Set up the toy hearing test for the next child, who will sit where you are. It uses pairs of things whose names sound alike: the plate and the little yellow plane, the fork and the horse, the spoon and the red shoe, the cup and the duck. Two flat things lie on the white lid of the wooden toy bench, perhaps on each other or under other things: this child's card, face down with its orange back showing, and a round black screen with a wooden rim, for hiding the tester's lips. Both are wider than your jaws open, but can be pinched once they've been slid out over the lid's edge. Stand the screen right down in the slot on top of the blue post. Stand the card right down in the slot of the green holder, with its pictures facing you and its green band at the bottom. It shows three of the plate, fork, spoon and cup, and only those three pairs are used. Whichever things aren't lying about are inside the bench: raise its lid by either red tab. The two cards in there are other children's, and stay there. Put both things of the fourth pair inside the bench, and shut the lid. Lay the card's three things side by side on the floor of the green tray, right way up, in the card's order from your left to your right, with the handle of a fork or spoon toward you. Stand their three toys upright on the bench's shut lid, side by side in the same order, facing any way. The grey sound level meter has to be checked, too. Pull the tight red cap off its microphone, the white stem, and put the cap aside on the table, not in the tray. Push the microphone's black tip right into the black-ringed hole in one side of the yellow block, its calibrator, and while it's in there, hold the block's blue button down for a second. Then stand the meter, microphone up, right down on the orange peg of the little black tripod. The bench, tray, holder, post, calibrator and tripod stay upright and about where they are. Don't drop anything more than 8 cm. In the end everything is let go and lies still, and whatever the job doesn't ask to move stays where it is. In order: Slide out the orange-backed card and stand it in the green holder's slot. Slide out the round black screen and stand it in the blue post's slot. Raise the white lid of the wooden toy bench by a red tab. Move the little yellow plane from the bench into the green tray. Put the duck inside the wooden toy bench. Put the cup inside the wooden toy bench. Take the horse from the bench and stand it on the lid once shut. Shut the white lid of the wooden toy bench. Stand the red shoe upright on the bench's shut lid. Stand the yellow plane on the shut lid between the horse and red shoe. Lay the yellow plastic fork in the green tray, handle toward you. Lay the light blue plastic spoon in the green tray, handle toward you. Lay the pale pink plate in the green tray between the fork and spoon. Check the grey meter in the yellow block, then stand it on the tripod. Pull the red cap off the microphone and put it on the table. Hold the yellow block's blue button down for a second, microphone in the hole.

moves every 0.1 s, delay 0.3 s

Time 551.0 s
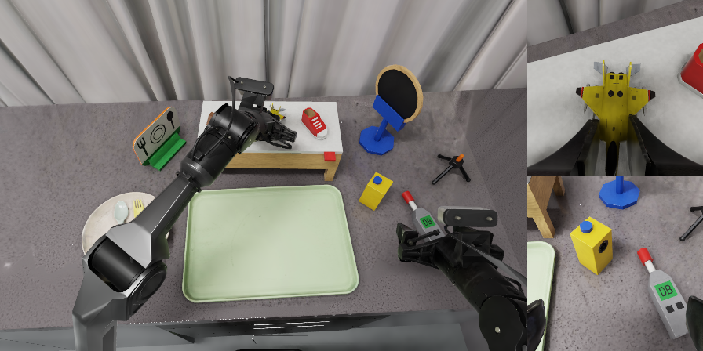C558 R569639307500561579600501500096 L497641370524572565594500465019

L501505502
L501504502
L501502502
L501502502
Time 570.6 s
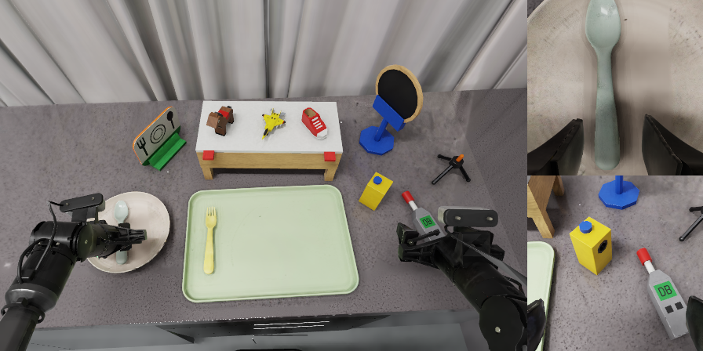C558 R570639307500561579600501500096 L416667311491593535598503519040

L494497511505499497500
L497497511505500497500
L500497511505500498500
L502497511505500498500
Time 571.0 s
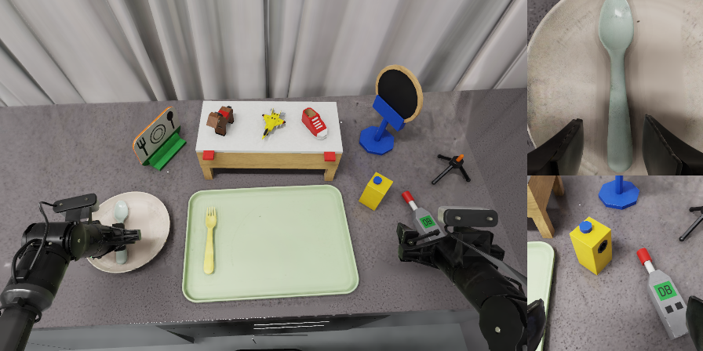C558 R570639307500561579600501500096 L413667310490593535598503520040

L502498511504499498500
L502498511504499498500
L502498511504499498500
L502498509504499498500
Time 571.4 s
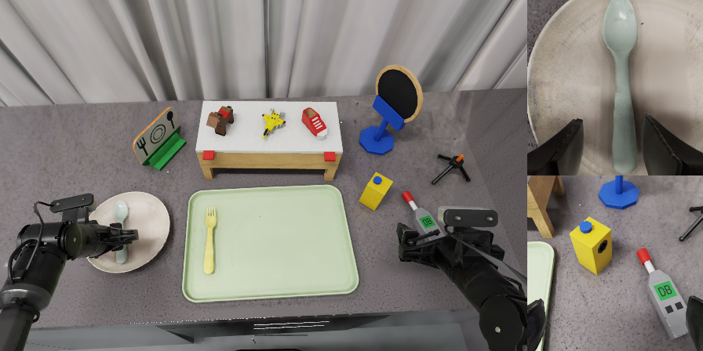C558 R570639307500561579600501500096 L412667311491593535598502519040

L502498506
L501499504
hold
hold
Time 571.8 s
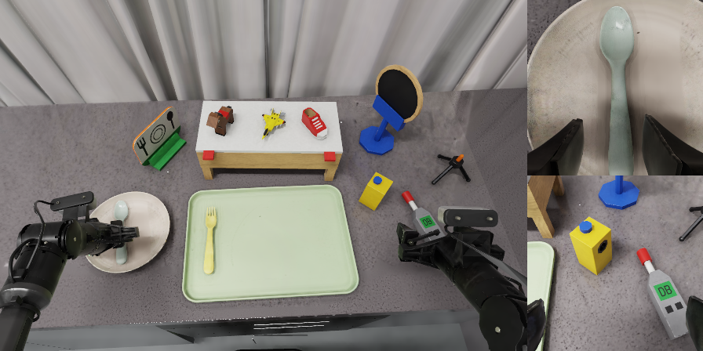C558 R570639307500561579600501500096 L412666313492592538598500520040

hold
hold
L500502503
L501506505500499500500
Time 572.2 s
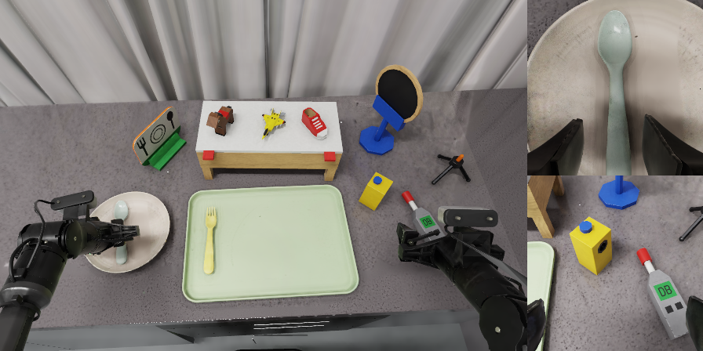C558 R570639307500561579600501500096 L413666313492592539598500520040

L501511507499498500500
L501516508499497500500
L499518507
L498519505
L498518504
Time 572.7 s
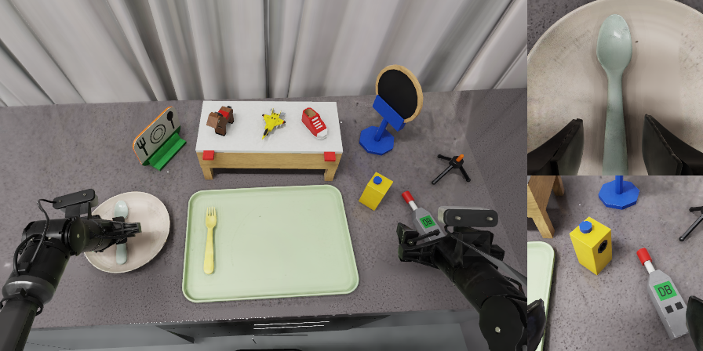C558 R570639307500561579600501500096 L413669316492592538597498524040

L498517504
L498513502
L498510500
L499506498
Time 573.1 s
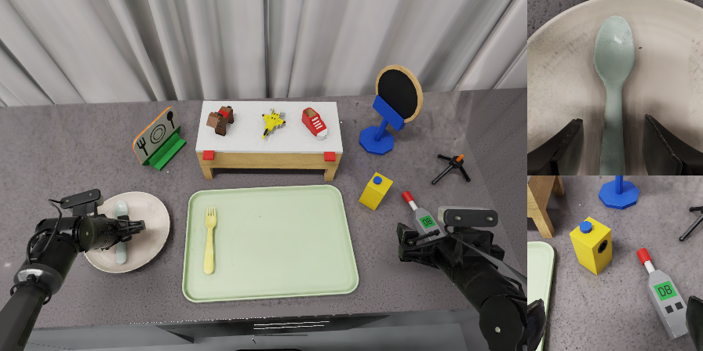C558 R570639307500561579600501500096 L412674318492592538597498525040

L499504497
L499503497499501501460
L499503496499501501460
L499502497499501501475
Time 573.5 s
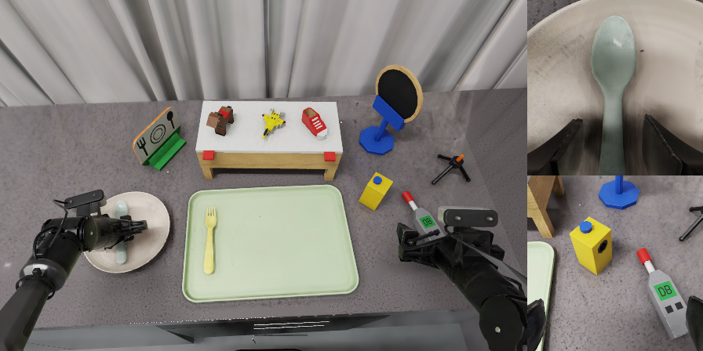C558 R570639307500561579600501500096 L412677319492592538597498525040

L499502497499501501485
L499502497499501501485
L499502497499501501485
L500497497
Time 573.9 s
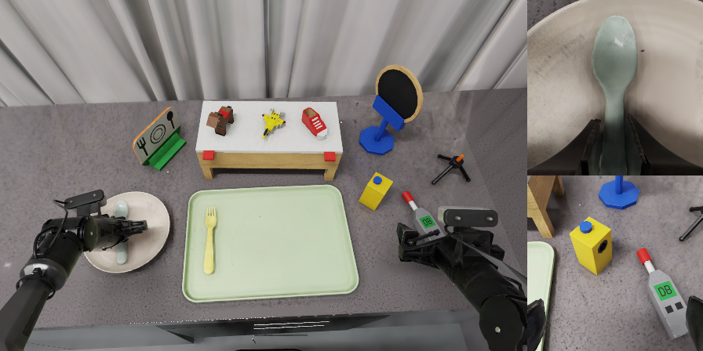C558 R570639307500561579600501500096 L412677319492592538597498525016

L500492497
L500481497
L500469497
L500467500
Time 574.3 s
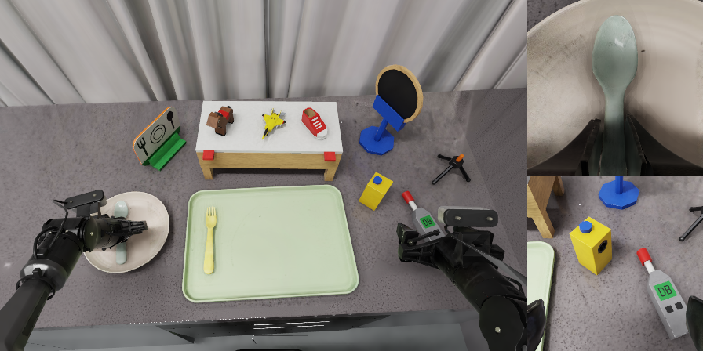C558 R570639307500561579600501500096 L412677319491592538597499524016

L501472501
L501482501
L501488501
L501491501
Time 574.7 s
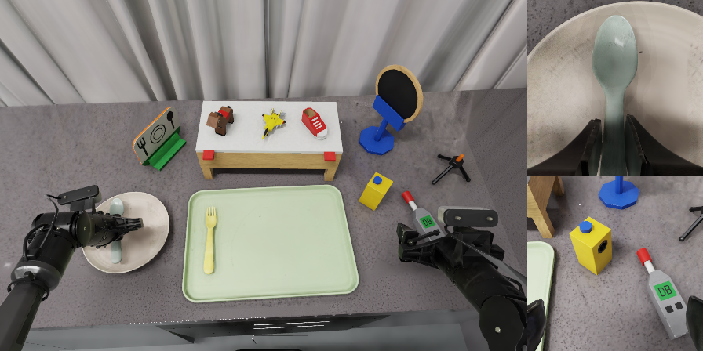C558 R570639307500561579600501500096 L412670318491593537597500524016

L501491502
L501491502
L501493502
L501496501
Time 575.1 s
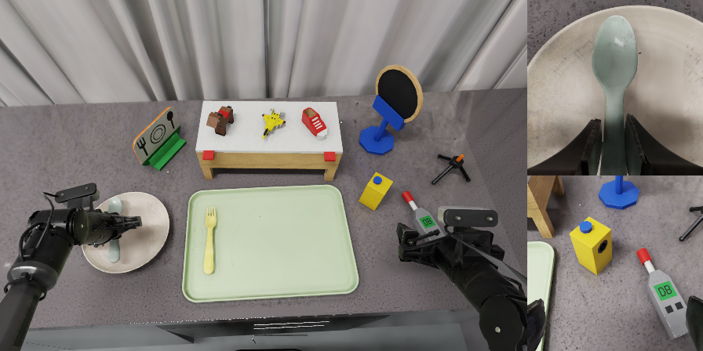C558 R570639307500561579600501500096 L412669318491593536597500524016

hold
hold
hold
hold
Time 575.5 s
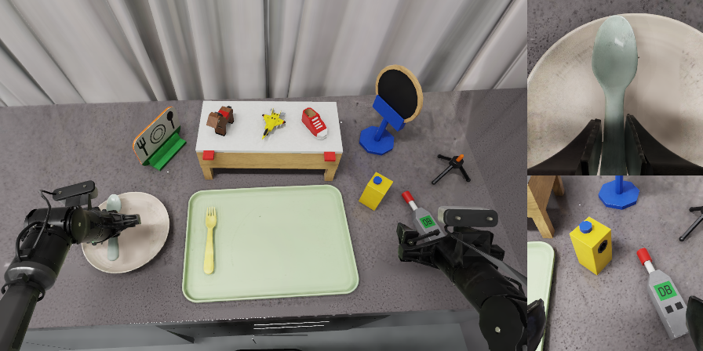C558 R570639307500561579600501500096 L412667318491592537597500524016

L509499500
L517498500501501499490
L529495500501501498490
L536494499501501498490
L537494499
L538494499500501499490
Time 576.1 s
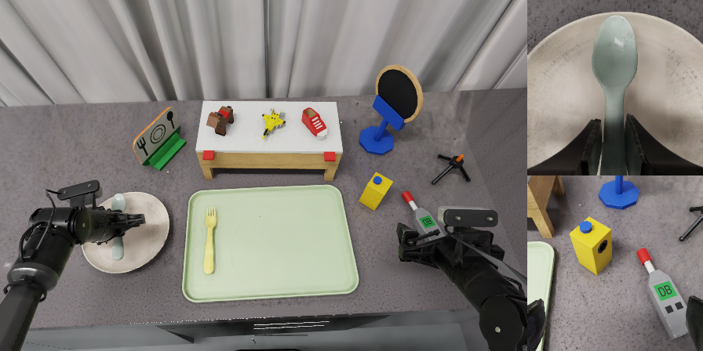C558 R570639307500561579600501500096 L416666318493592538597498523016

L538493499500501498490
L540494498
L541496498500501499490
L541498499500500499490
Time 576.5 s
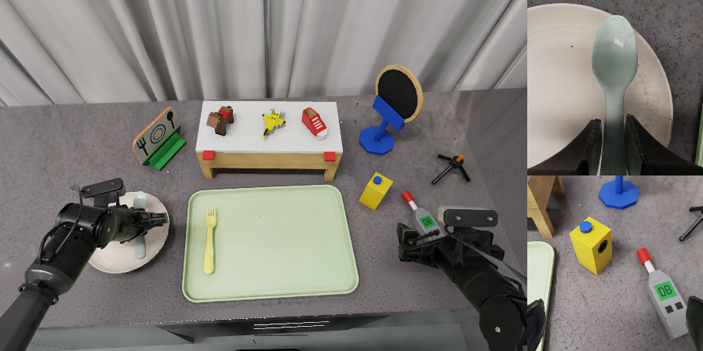C558 R570639307500561579600501500096 L431663318497592539598495520016

L540498499500501499490
L525500500
L525501500
L530501500500500501490
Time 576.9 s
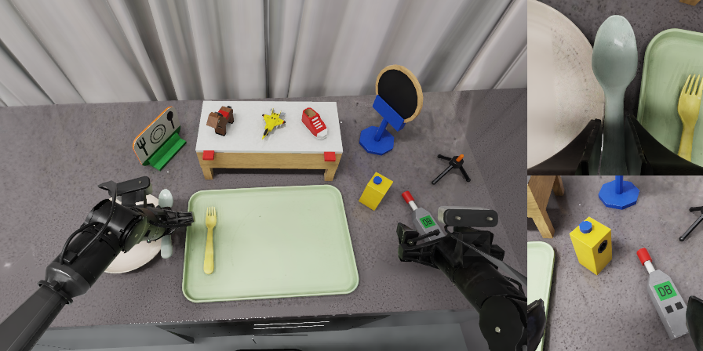C558 R570639307500561579600501500096 L446660318502591540598491518016

L538500500500501500490
L525501501
L525501501500500501490
L529501500501501501490
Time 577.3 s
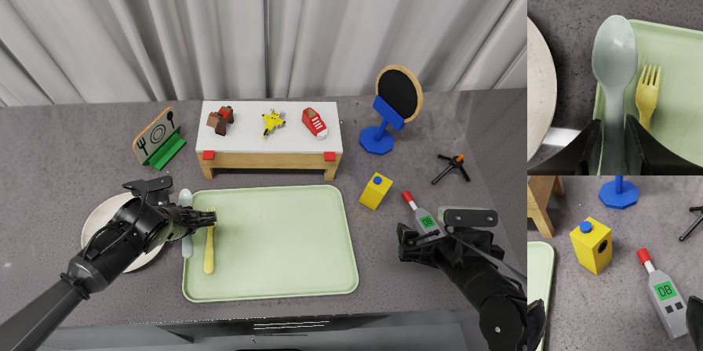C558 R570639307500561579600501500096 L457659318504591540598488516016

L537501500
L524501500
L525501501501500501490
L529501500501501500490
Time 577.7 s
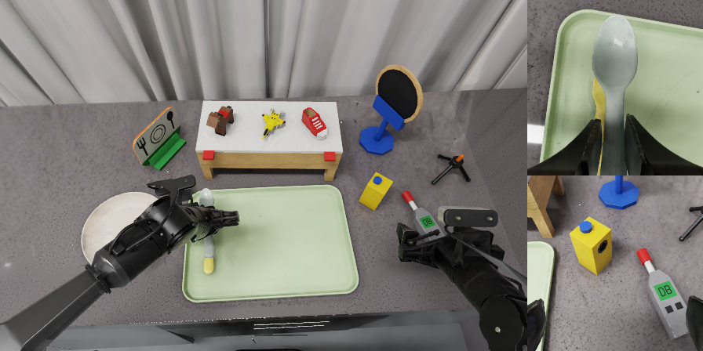C558 R570639307500561579600501500096 L467659318507591540598486515016

L537501500502502500490
L524501500
L525501501502501501490
L529501501502501500490
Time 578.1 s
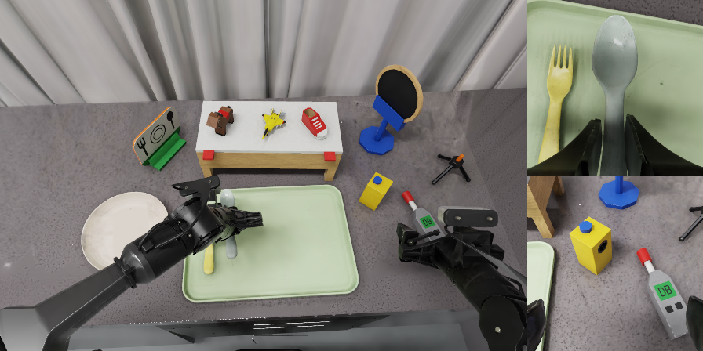C558 R570639307500561579600501500096 L478660317509591540598484514016

L537501501503501500490
L524500501
L524500501503501500490
L528500501503501500490
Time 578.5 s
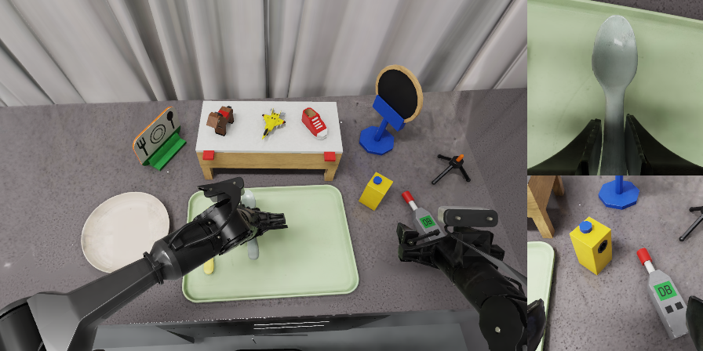C558 R570639307500561579600501500096 L491661317512591540598482512016

L537500500503501499490
L525498500503501500490
L524498501503501500490
L528498501504501499490
